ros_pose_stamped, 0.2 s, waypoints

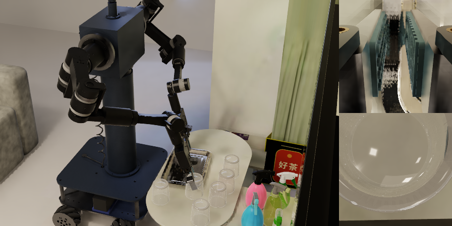R 528 -297 113, 31 10 -94, 32 -95 0, 70. L 391 71 26, 27 2 -96, 10 -99 0, 12. Base. Camera 931 -1839 1408, -27 82 -51, 95 32 0
right_pose: {position: {x: 0.5282, y: -0.2969, z: 0.1126}, orientation: {x: -0.973, y: -0.159, z: -0.165, w: 0.026}}
right_gripper: {position: 0.0699}
left_pose: {position: {x: 0.3914, y: 0.0709, z: 0.0261}, orientation: {x: -0.989, y: -0.051, z: -0.135, w: 0.005}}
left_gripper: {position: 0.0119}
base: {forward: 0.0000, left: 0.0000, turn_left: 0.000}

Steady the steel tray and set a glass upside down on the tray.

right_pose: {position: {x: 0.5177, y: -0.2687, z: 0.1590}, orientation: {x: -0.973, y: -0.157, z: -0.166, w: 0.025}}
right_gripper: {position: 0.0652}
left_pose: {position: {x: 0.3914, y: 0.0710, z: 0.0261}, orientation: {x: -0.990, y: -0.051, z: -0.132, w: 0.007}}
left_gripper: {position: 0.0065}
